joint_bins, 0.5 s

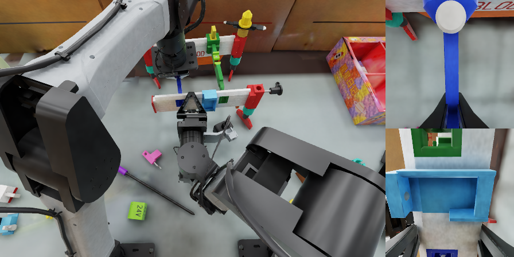R joints 48 111 27 86 50 88, 350 1 137, 100 -3 2, 2 0 -100, 62. L joints -22 121 114 -68 -4 -27, 439 36 148, 27 -4 -96, 9 -99 6, 10. Camera 80 6 553, 43 -1 -90, -3 -100 0

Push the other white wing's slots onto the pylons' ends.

128 119 128 120 123 126 56 130 139 151 112 132 130 0
